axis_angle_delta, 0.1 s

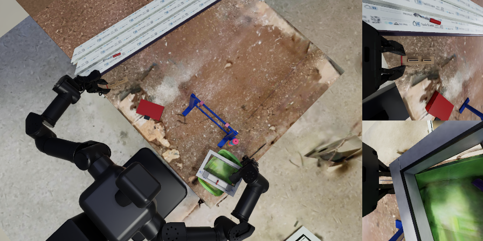R 567 -327 20, 34 -2 -94, 6 100 0, 9. L 255 619 22, 48 -17 -86, -34 -94 -1, 35. Camera 247 -63 1492, 13 13 -98, 72 -69 0

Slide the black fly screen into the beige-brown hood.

right position: 0.0 -0.1 3.5; rotation: 0.99 -0.11 0.06 0.9; gripper: 0.0
left position: 0.0 0.0 2.1; rotation: 0.53 -0.47 0.70 0.1; gripper: 0.0
